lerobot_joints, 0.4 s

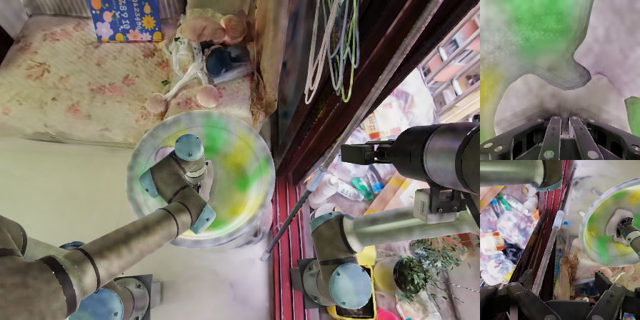R joints 2 -50 -78 -144 61 92, 261 -272 960, 49 0 -87, -3 100 -2, 88. L joints 40 -82 125 -133 -91 47, 384 84 447, 0 0 -100, 99 -13 0, 9. Camera 81 4 1362, 39 -9 -92, -9 -99 5
{"right_j1.pos": 2.1, "right_j2.pos": -50.1, "right_j3.pos": -78.1, "right_j4.pos": -143.7, "right_j5.pos": 60.6, "right_j6.pos": 91.5, "right_grip.pos": 100, "left_j1.pos": 39.6, "left_j2.pos": -82.2, "left_j3.pos": 124.6, "left_j4.pos": -132.6, "left_j5.pos": -90.5, "left_j6.pos": 47.5, "left_grip.pos": 10}

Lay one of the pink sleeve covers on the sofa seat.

{"right_j1.pos": 2.1, "right_j2.pos": -50.1, "right_j3.pos": -78.1, "right_j4.pos": -143.7, "right_j5.pos": 60.6, "right_j6.pos": 91.5, "right_grip.pos": 100, "left_j1.pos": 39.6, "left_j2.pos": -84.4, "left_j3.pos": 123.2, "left_j4.pos": -129.1, "left_j5.pos": -90.5, "left_j6.pos": 47.5, "left_grip.pos": 0}
